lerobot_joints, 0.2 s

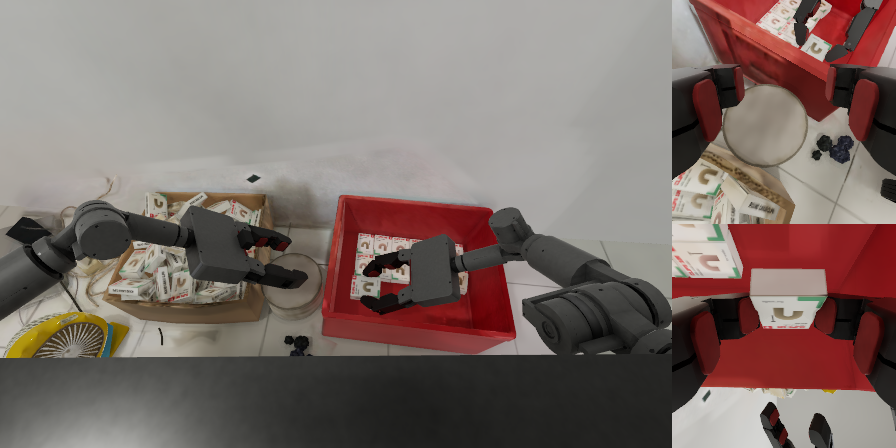R joints 143 -97 77 1 66 -55 -111, 539 -89 115, 9 72 -69, -99 12 -1, 47. L joints -106 -63 136 -101 -51 56 24, 549 128 273, 21 -63 -75, -92 -38 6, 106. Torso joints 126. Base. Camera 138 1 1048, 56 0 -83, 0 -100 -1
{"right_j1.pos": 143.0, "right_j2.pos": -96.8, "right_j3.pos": 77.5, "right_j4.pos": 0.5, "right_j5.pos": 65.6, "right_j6.pos": -55.3, "right_j7.pos": -110.8, "right_grip.pos": 45, "left_j1.pos": -105.7, "left_j2.pos": -63.2, "left_j3.pos": 135.6, "left_j4.pos": -100.6, "left_j5.pos": -50.8, "left_j6.pos": 55.5, "left_j7.pos": 24.5, "left_grip.pos": 100, "t1.pos": 125.9, "forward.pos": 0.0, "left.pos": 0.0, "turn_left.pos": 0.0}

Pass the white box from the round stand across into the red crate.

{"right_j1.pos": 144.8, "right_j2.pos": -96.3, "right_j3.pos": 81.8, "right_j4.pos": -1.9, "right_j5.pos": 63.6, "right_j6.pos": -56.2, "right_j7.pos": -112.9, "right_grip.pos": 35, "left_j1.pos": -106.0, "left_j2.pos": -61.1, "left_j3.pos": 134.3, "left_j4.pos": -101.2, "left_j5.pos": -56.0, "left_j6.pos": 54.9, "left_j7.pos": 29.6, "left_grip.pos": 100, "t1.pos": 111.3, "forward.pos": 0.0, "left.pos": 0.0, "turn_left.pos": 0.0}
